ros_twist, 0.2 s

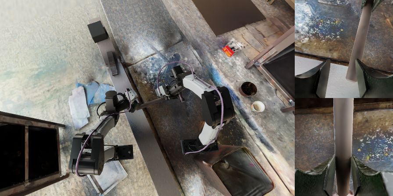R 313 -98 399, -16 56 -82, 97 26 -1, 28. L 293 95 447, 43 -80 -42, -86 -51 7, 48. Camera 40 44 1271, 31 -1 -95, -9 -100 -1

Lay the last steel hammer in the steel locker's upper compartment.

right_twist: {linear: {x: -0.004, y: 0.001, z: 0.010}, angular: {x: 0.00, y: 0.00, z: 0.01}}
right_gripper: {position: 0.000}
left_twist: {linear: {x: -0.032, y: -0.060, z: -0.034}, angular: {x: 0.02, y: 0.01, z: -0.28}}
left_gripper: {position: 0.048}
